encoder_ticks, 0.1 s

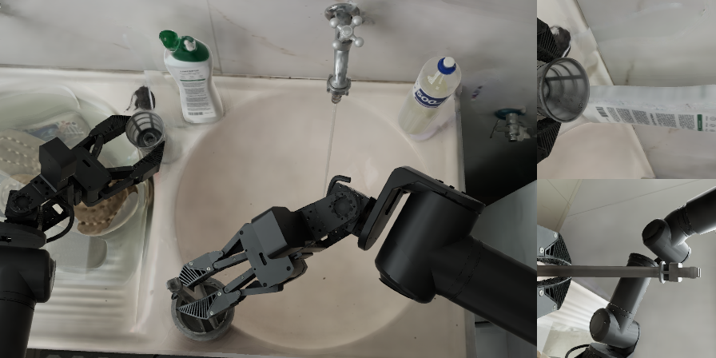R joints -39 -39 65 -114 -31 17 56, 231 104 214, -44 82 -37, 89 45 -5, 13. L joints -4 21 -3 -72 6 -3 -43, 518 206 20, 68 -62 -38, -67 -74 1, 58. Camera 208 -8 997, 23 1 -97, 4 -100 0
1599,1603,2786,755,1696,2237,2689,13,2007,2287,2019,1234,2119,2015,1558,58

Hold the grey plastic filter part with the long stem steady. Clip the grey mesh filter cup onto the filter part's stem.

1600,1601,2785,753,1694,2238,2685,0,2005,2287,2019,1234,2119,2016,1557,18
